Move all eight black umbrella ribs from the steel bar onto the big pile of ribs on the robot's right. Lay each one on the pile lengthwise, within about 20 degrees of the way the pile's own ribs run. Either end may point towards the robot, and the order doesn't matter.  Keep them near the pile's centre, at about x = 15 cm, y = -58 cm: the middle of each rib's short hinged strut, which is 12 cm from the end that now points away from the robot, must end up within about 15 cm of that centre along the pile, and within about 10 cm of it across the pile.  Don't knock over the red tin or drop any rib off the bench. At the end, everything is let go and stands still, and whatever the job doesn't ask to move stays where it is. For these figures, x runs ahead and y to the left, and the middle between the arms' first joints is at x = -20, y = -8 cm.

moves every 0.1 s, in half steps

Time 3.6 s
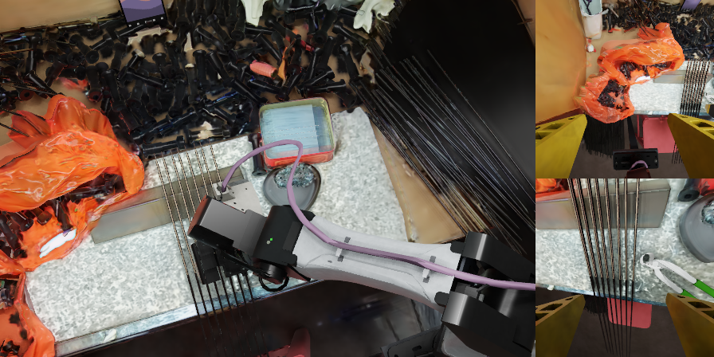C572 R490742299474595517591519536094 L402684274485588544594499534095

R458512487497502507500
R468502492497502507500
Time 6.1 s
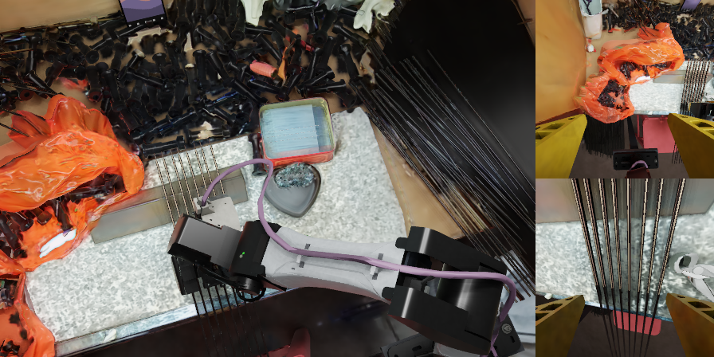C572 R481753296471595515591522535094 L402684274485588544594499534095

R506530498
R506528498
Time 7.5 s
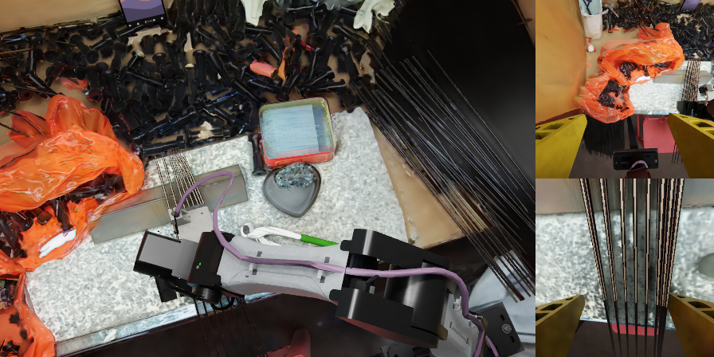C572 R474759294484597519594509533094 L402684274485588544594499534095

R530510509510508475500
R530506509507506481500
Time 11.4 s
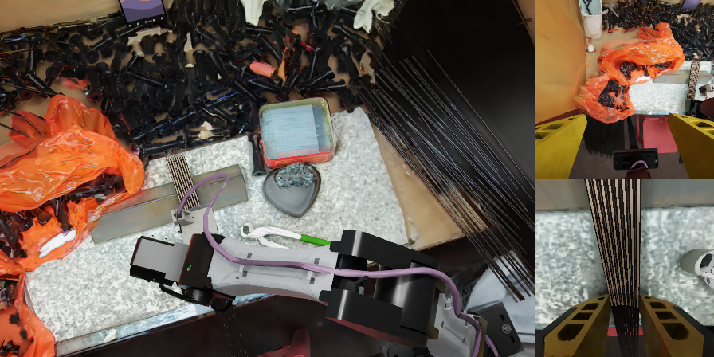C572 R478760295494597523595499530031 L402684274485588544594499534095

R500500500500500500504
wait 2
R500476507
R498452516
R496416534498500501500
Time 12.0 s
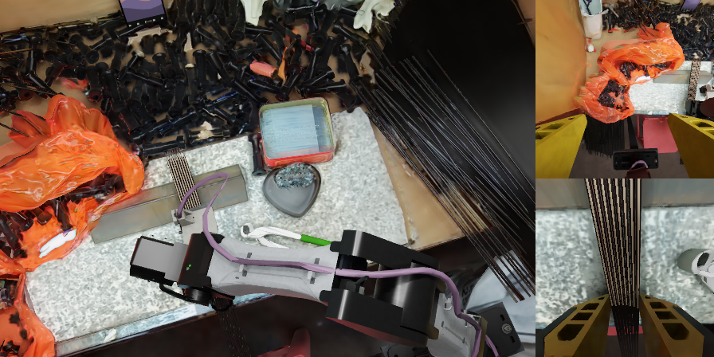C572 R479759295496597522595497531031 L402684274485588544594499534095

R494384552
R502386573499500506500
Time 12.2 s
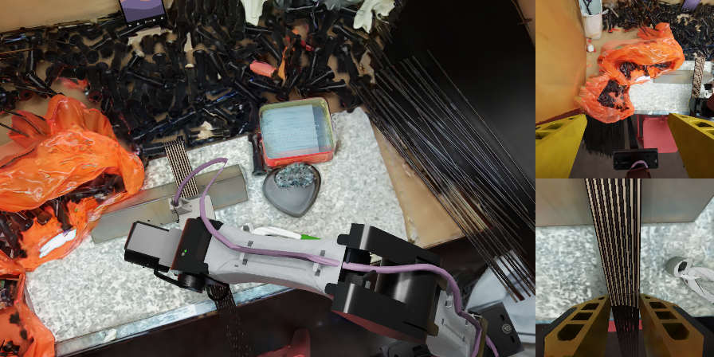C572 R478753300496598521595497530031 L402684274485588544594499534095

R517400580499498506500
R530416578497494502500
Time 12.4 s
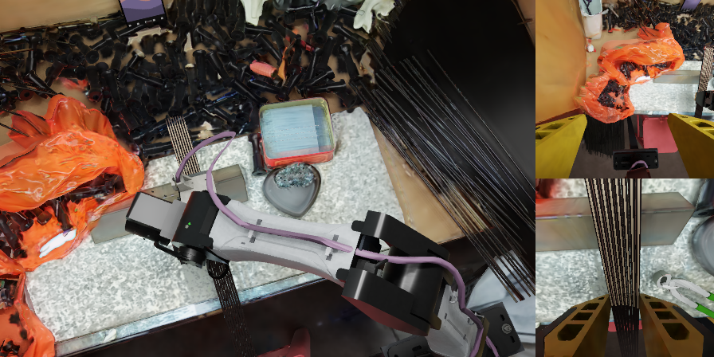C572 R480749307497598520596497528031 L402684274485588544594499534095

R520434552498492504500
R515440552499492506500
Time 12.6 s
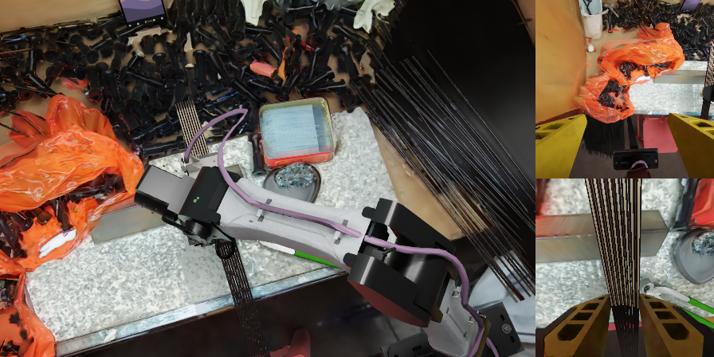C572 R482747311498598519596496528031 L402684274485588544594499534095

R515444559501492509500
R518440574501492509500
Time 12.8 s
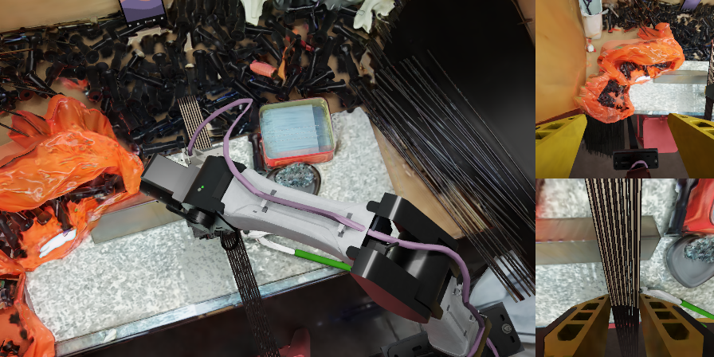C572 R485746315499598517595496530031 L402684274485588544594499534095

R515442569502494511500
R514442572504494509500
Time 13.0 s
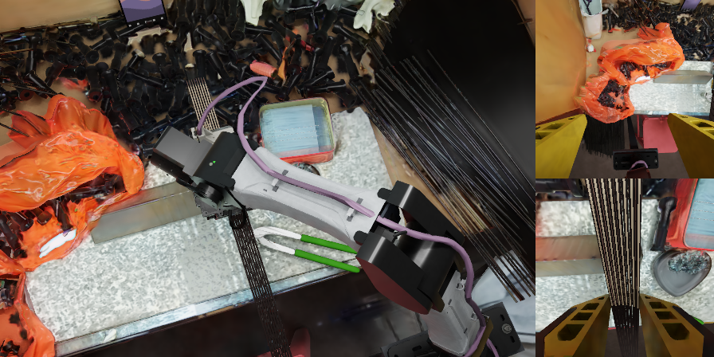C572 R487744322499599517596496529031 L402684274485588544594499534095

R515448569504490509500
R518448579501490509500
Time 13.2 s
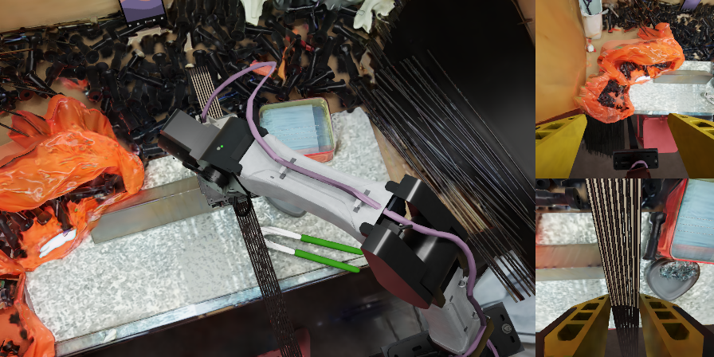C572 R489742326498599517595497530031 L402684274485588544594499534095

R515456567503492508500
R519460569502494506500
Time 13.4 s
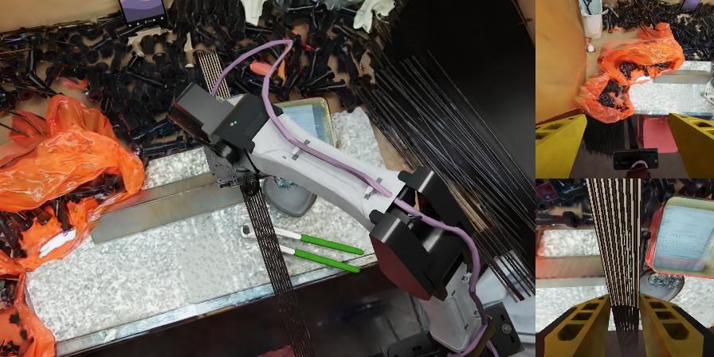C572 R492739333497598517595498530031 L402684274485588544594499534095

R522470567499492503500
R526472576499492503500
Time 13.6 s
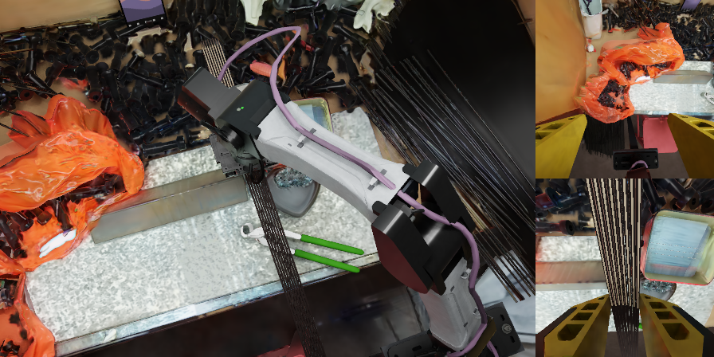C572 R494738337497599516595498531031 L402684274485588544594499534095

R521474565501492504500
R530474564499492503500
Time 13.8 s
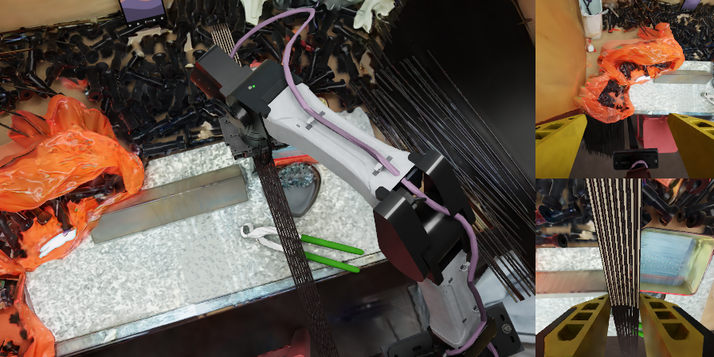C572 R497738343497599516595498531031 L402684274485588544594499534095

R533472562499490503500
R540472567499490503500
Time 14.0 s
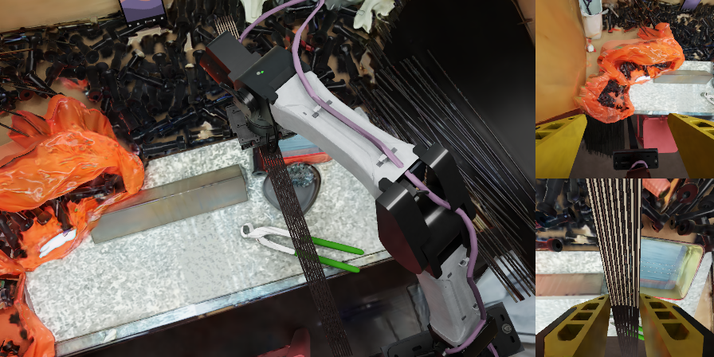C572 R500737347497599515595498532031 L402684274485588544594499534095

R535474556502492503500
R542476554501492502500
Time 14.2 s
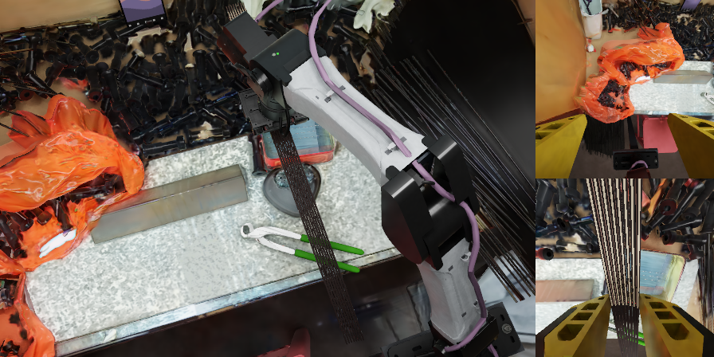C572 R504737352498599515595498532031 L402684274485588544594499534095

R546476551501492502500
R554476560501490502500
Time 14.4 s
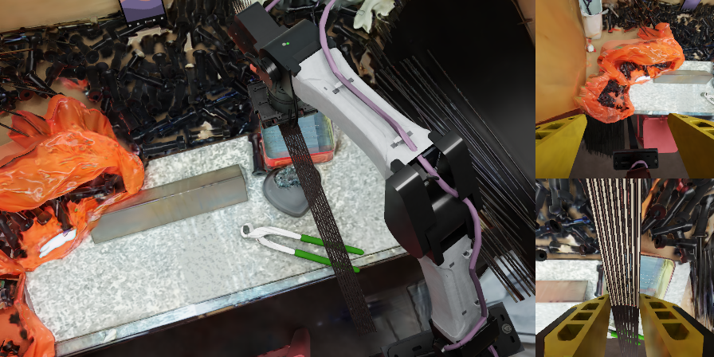C572 R508736355498599513594497533031 L402684274485588544594499534095

R544478552501492502500
R551480548503492501500
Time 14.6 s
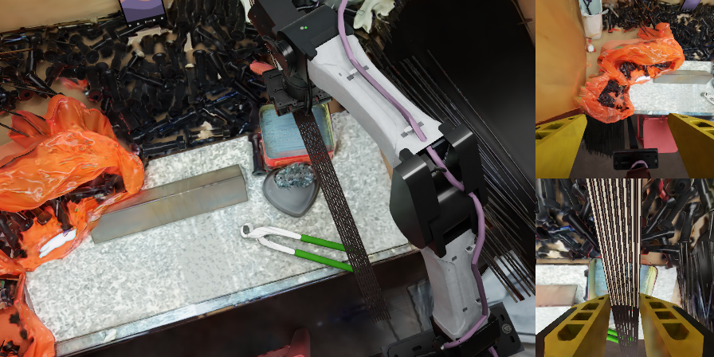C572 R513736360499599513594497533031 L402684274485588544594499534095

R555480543503490501500
R566480545503490501500
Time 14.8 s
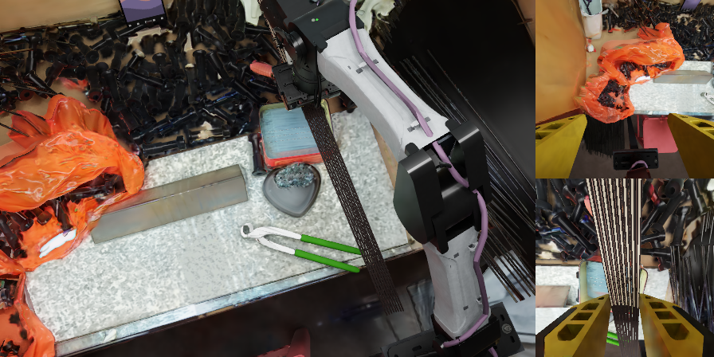C572 R517736362499599513594497535031 L402684274485588544594499534095

R554480539503492501500
R558480541503492501500
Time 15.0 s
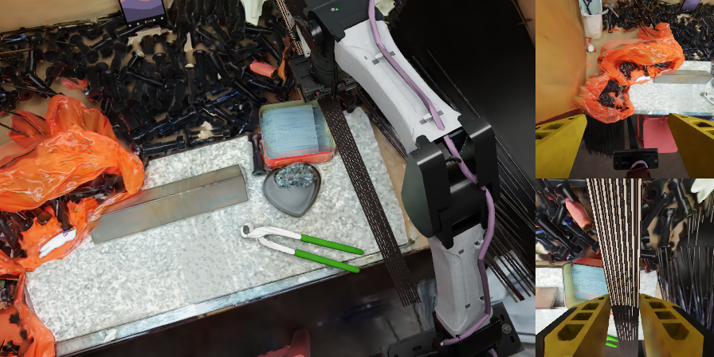C572 R523736365500599512594496535031 L402684274485588544594499534095

R560480540503490501500
R569482543504490499500
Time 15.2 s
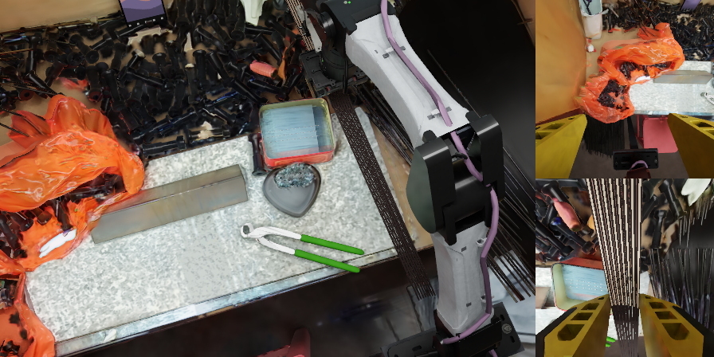C572 R526736367500599512593496536031 L402684274485588544594499534095

R557482536504492499500
R561484531504492499500
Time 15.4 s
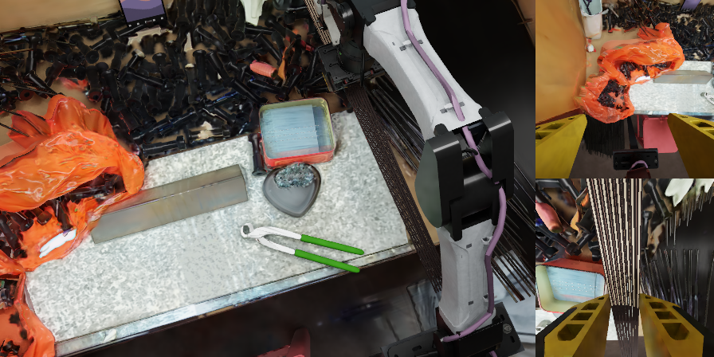C572 R534736370501599512593495536031 L402684274485588544594499534095

R565484526503490498500
R577486526503490498500
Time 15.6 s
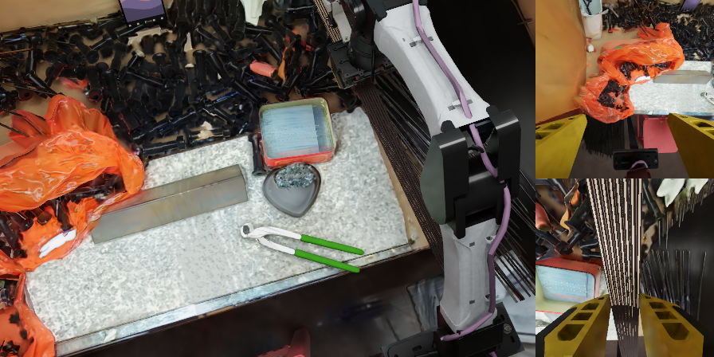C572 R537736371501599512592495538031 L402684274485588544594499534095

R566486521503492498500
R570488509504492495500
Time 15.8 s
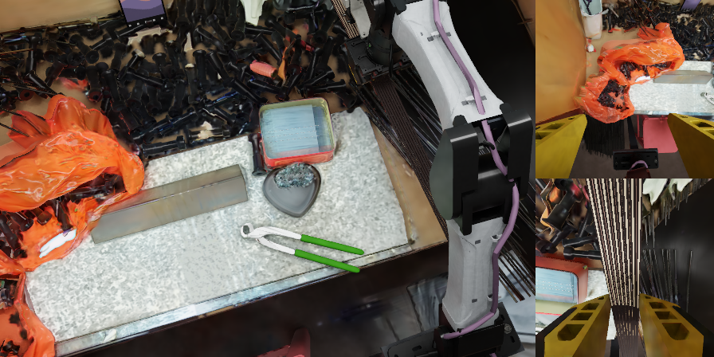C572 R545736373502599511592494538031 L402684274485588544594499534095

R573488498503492493500
R584486493504490492500
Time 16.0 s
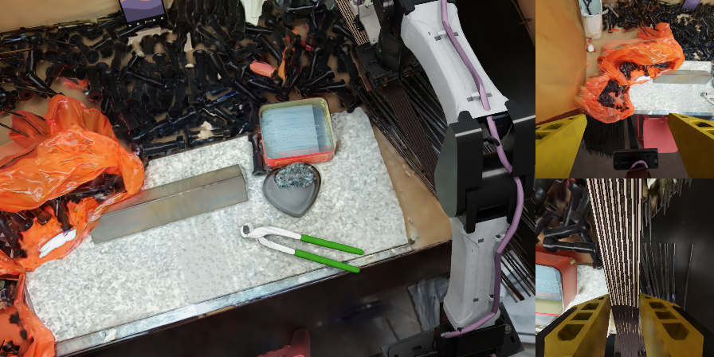C572 R550740371504600506591494540031 L402684274485588544594499534095

R570468504511492495500
R573456502516492495500
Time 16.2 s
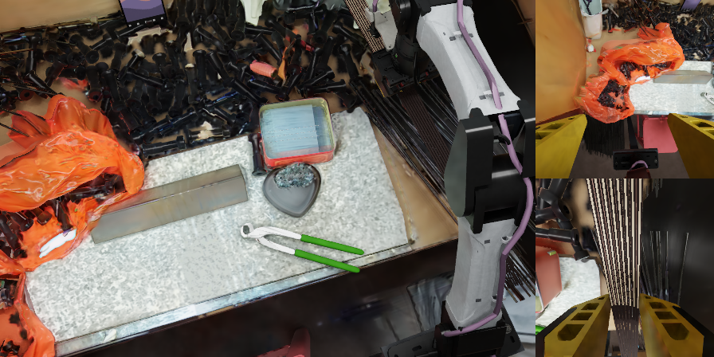C572 R557741370505600505591493541031 L402684274485588544594499534095

R573454498517492493500
R581462485514490493500
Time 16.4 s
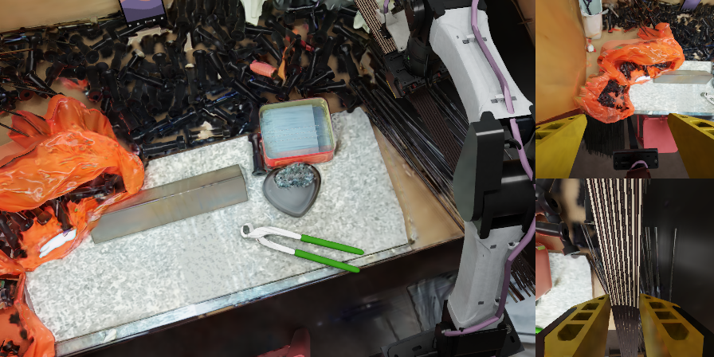C572 R562741369506600506590492542031 L402684274485588544594499534095

R567464489514494493500
R570468490513494491500
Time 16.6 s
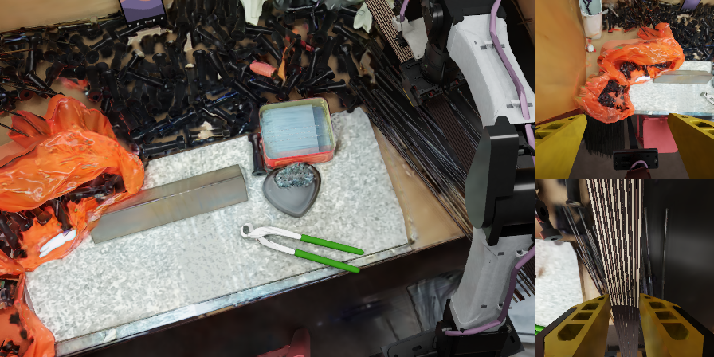C572 R567741366508600505590491542031 L402684274485588544594499534095

R571470487515492490500
R581472481515490490500
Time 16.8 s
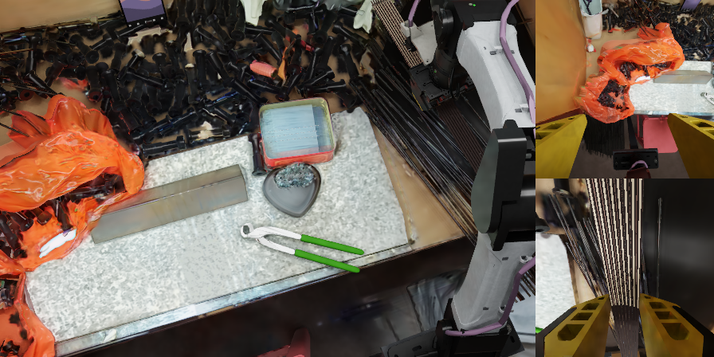C572 R572742364509599506589489543031 L402684274485588544594499534095

R571468487515492490500
R570470490514492488500
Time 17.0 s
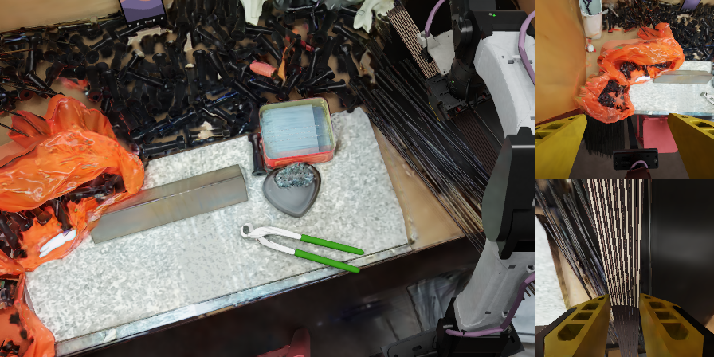C572 R579742361511599505589488544031 L402684274485588544594499534095

R570476490514492488500
R579482482514492488500
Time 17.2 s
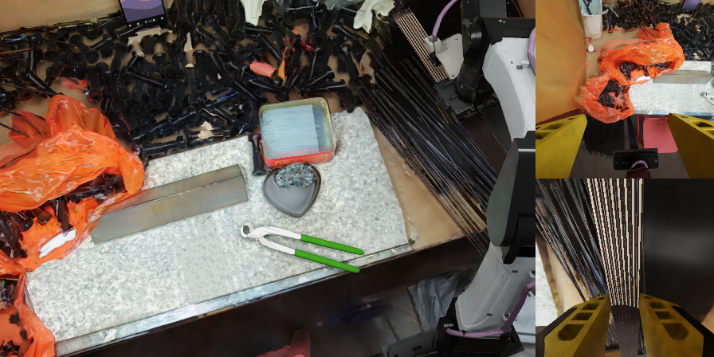C572 R583743359512599506588486545031 L402684274485588544594499534095

R568478487512494490500
R557490496514494488500
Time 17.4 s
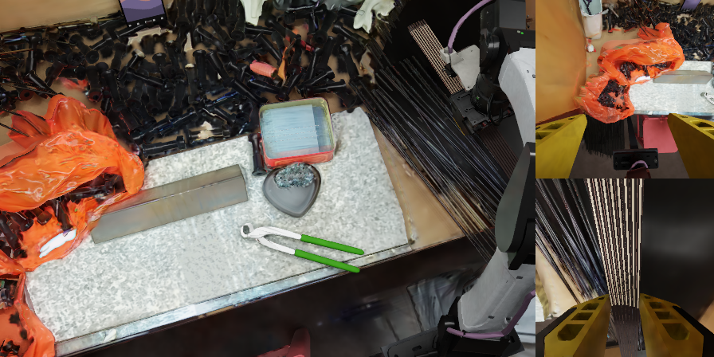C572 R589744356514599505588485545031 L402684274485588544594499534095

R544500505514492488500
R540508502513492491500
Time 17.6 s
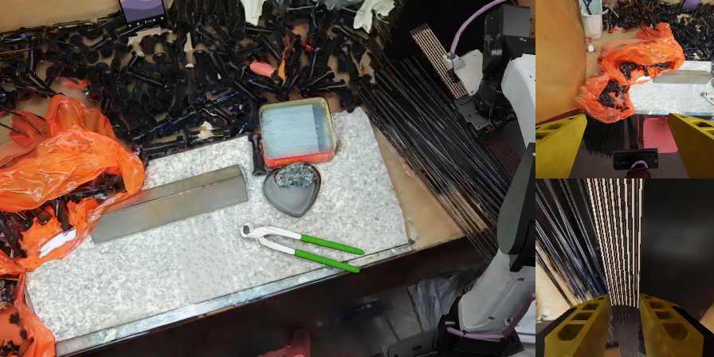C572 R591747355515599506587484547031 L402684274485588544594499534095

R541504504513496491500
R535492510513498491500
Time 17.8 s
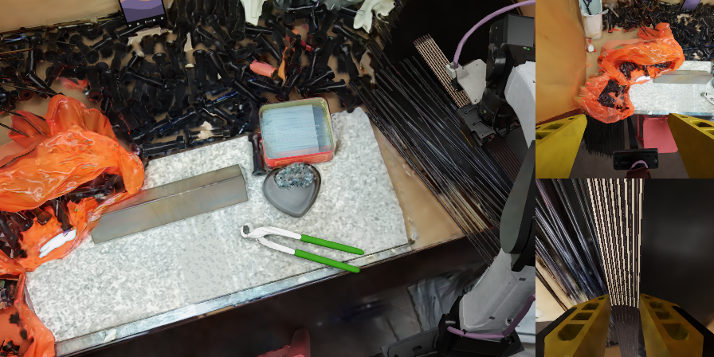C572 R593750353516599505587484547031 L402684274485588544594499534095

R525488517516498492500
R519488518514496493500
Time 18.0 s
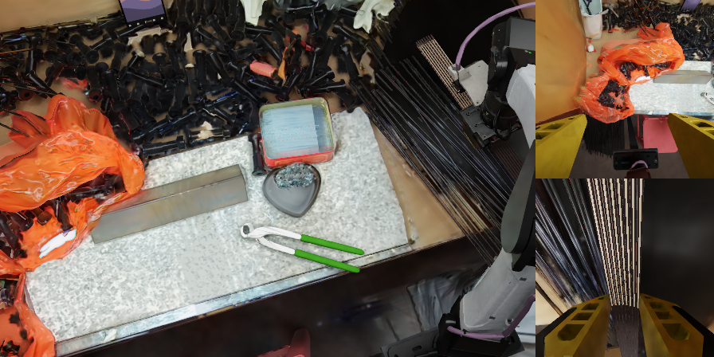C572 R594751353517598506586482548031 L402684274485588544594499534095

R516492513512498492500
R518490512510498493500
